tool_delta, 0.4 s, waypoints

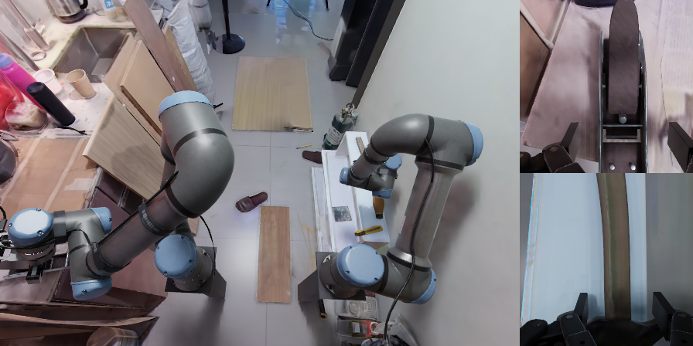R 608 1146 676, 16 91 37, 99 -17 0, 59. L -649 804 147, -51 86 -10, -18 1 98, 77. Camera 839, 1 87 50, 100 -1 0

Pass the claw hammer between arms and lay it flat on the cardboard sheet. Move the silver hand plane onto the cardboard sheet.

R499499512500500500501 L499501514499500501501
